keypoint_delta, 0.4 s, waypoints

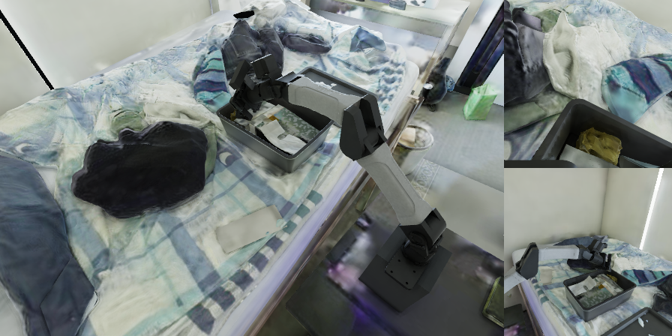R -56 604 793, -73 53 44, 34 -27 90, 74. Camera 722, -3 76 65, 100 4 0

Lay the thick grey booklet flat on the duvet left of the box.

R499506502502499504499501496
